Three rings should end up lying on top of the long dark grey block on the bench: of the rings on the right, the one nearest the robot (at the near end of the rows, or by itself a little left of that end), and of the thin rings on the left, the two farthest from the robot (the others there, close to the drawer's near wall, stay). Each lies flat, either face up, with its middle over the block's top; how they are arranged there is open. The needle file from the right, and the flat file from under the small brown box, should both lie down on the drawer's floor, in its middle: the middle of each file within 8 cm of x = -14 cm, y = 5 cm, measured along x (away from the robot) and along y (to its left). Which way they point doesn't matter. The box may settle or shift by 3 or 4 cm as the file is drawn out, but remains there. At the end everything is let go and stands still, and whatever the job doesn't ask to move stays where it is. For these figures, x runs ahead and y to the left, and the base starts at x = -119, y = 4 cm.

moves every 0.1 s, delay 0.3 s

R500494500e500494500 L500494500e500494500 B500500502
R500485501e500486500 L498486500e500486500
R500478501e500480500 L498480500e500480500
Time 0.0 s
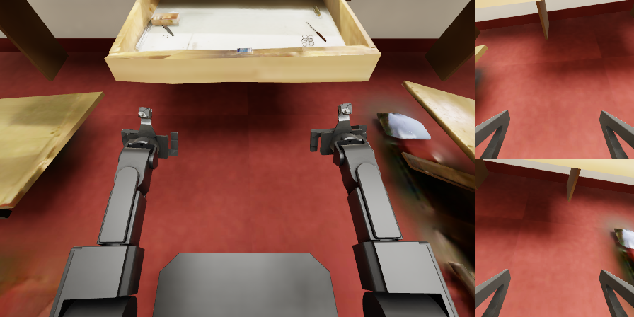C560 R576634351507554584599486501099e582610234 L443636349491555583599514501099e438610232

R500473500e500474500 L499474500e500473500
R500468500e500469500 L499469500e500469500
R500464500e500465500 L499465500e500465500
R500460501e500461500 L499461501e500461500
R500456502e500457500 L499458501e500457500
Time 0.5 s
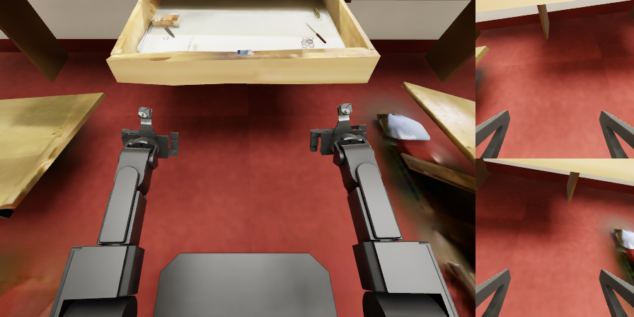C560 R576634351507554584599486501099e582610234 L443636349491555583599514501099e438610232

R500456502e499453500 L500458501e501453500
R499456502e498450500 L499458501e501449500
R499455502e497446500 L498458501e501446500
R499455503e496442500 L498458501e502442500
R500454503e495438500 L498458502e503438499
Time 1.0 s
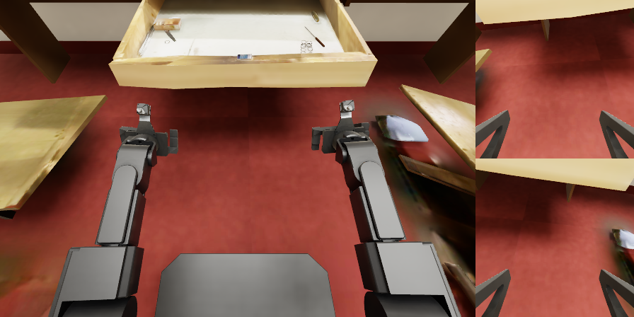C560 R576631351507555583599486500099e583610234 L443632349491556582599513502099e438610232

R499454503e494435500 L499458502e505435499
R499460504e494438500 L498464502e506438499
R499466505e492441499 L499470503e507441499
R499466503e491438499 L499468502e507437499
R500469503e492441499 L499472501e507440499
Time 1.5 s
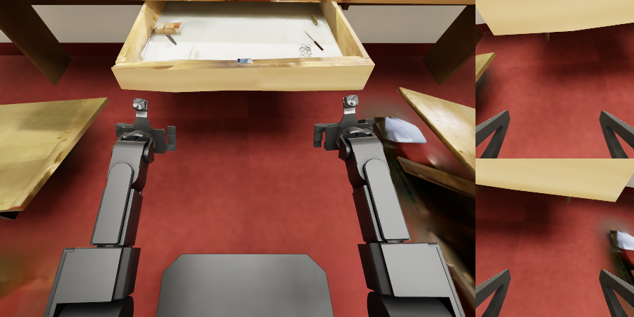C560 R576627350508556583599486500099e584609234 L443628349491556582599513502099e436610233

R500465503e492437499 L499468502e507436499
R499468503e491440499 L498471502e507439499
R499464503e492436499 L498467502e507435499
R500467503e492439499 L498470502e507438499
R499469504e491442499 L498472502e507441499
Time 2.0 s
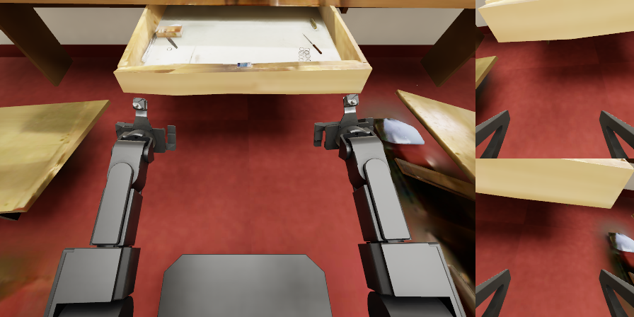C560 R576627351507555583599486500099e584609234 L443628349491556582599513502099e436610233

R500466503e491438499 L498469502e507437499
R500469503e491441499 L498472501e507440499
R500464503e491437499 L498468502e507436499
R500468503e491440499 L498471502e507439499
R500464503e491436499 L498467502e507435499
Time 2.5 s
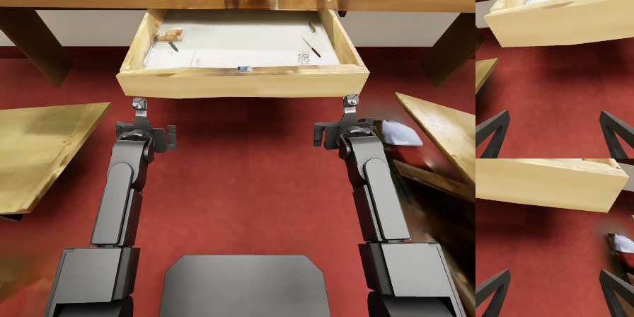C560 R576627351507555583599486500099e584609234 L443628349491556583599513502099e436610233

R500467503e491439499 L498470502e507438499
R500469504e491442499 L498472502e507441499
R500466503e491438499 L499469502e508437499
R500469503e491441499 L498472501e508440499
R500465503e491437499 L498468502e507436499
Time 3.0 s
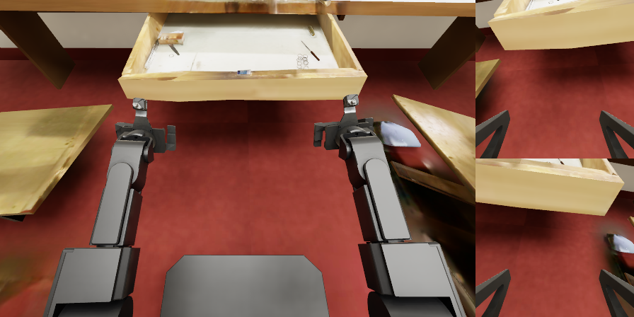C560 R576627351507555583599486500099e584609234 L443628349491556582599513502099e436610233

R500468503e491440499 L498471502e508439499
R500464503e491436499 L498467502e508435499
R500467503e491439499 L498470502e507438499
R500470504e491442499 L498473502e508441499
R500466503e491438499 L499469502e508437499
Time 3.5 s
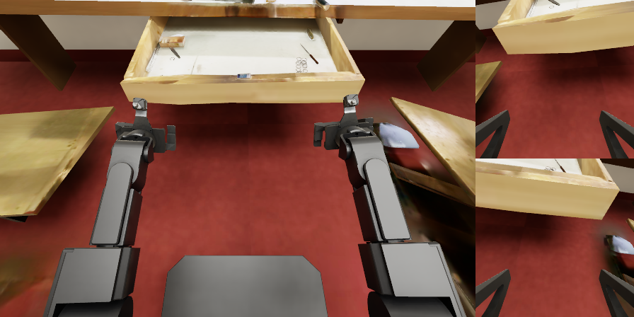C560 R576627351507555583599486501099e584609234 L443628349491556582599513502099e436610233

R500469503e491441499 L498472501e507440499
R500465503e491437499 L498468502e507436499
R500468503e491440499 L498471502e507439499
R500463503e491436499 L498467502e508435499
R500467503e491439499 L498470502e507438499
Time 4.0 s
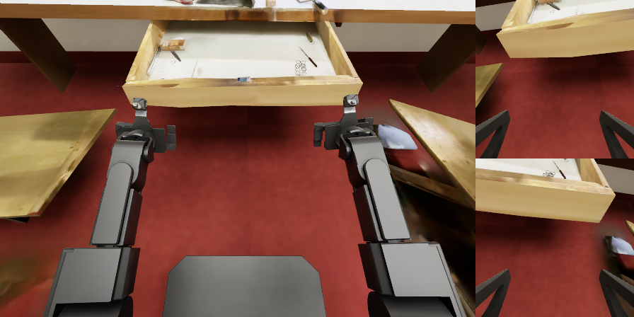C560 R576627351507555583599486501099e584609234 L443628349491556583599513502099e436610233

R500469504e491442499 L498473502e508441499
R500466503e491438499 L498469502e508437499
R500470503e491441499 L498472501e507440499
R500465503e491437499 L498468502e508436499
R500468503e491440499 L498471502e508439499
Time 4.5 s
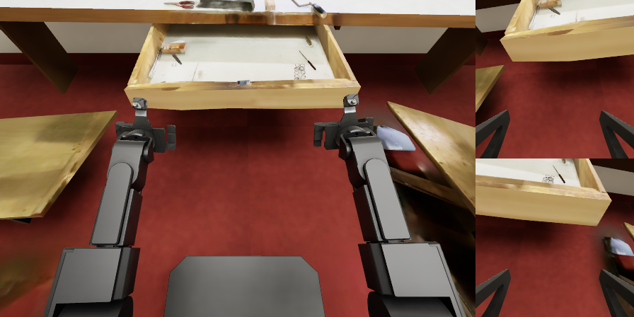C560 R576627351507555583599486501099e584609234 L443627349491555583599513502099e436610233

R500464503e491436499 L498467502e508435499
R500467503e491439499 L498470502e507438499
R500470504e491442499 L498473502e508441499
R500466503e491438499 L498469502e508437499
R500469503e491441499 L498472501e507440499
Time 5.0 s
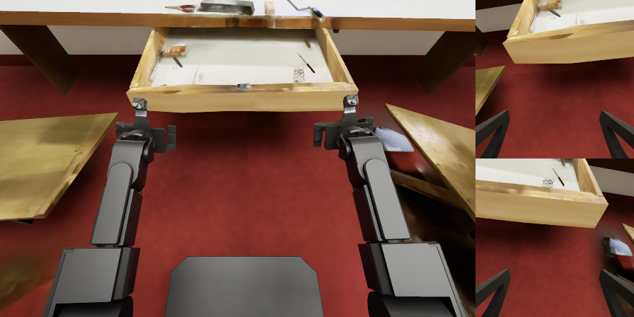C560 R576627350507555583599486501099e584609234 L443628349491556582599513502099e436610233

R500464503e491437499 L498468502e508436499
R500467503e491440499 L498471502e507439499
R500463503e491436499 L498467502e508435499
R500466503e491439499 L498470502e508438499
R500469504e491442499 L498473502e508441499
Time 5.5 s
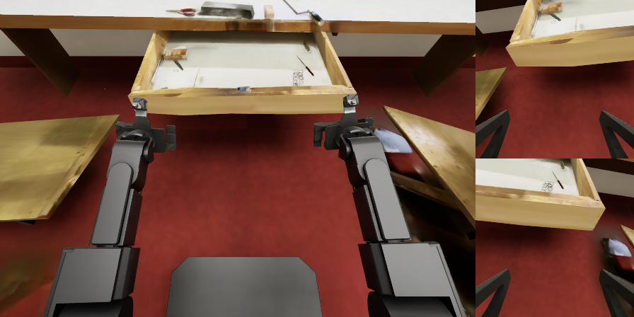C560 R576627351507555583599486501099e584609234 L443628349491556582599513502099e436610233

R500467503e491439499 L498470502e507438499
R500471503e491442499 L498474501e507441499
R500473503e491445499 L498477501e508444499
R500477502e492448499 L498480501e507447499
R500478502e492451499 L498482500e507450499
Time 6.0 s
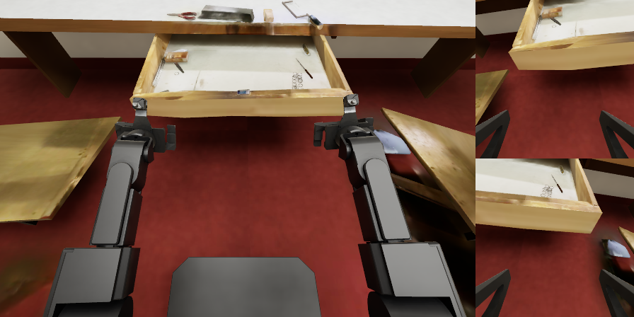C560 R576626351507555583599486501099e584609234 L443627349491555583599513502099e436610233

R500479502e492453499 L497482500e507453499
R500479501e492456499 L497482500e507456499
R500480501e493459499 L499483500e506459499
R498481501e493462499 L499483500e506462499
R498483501e493465499 L499483500e506465499
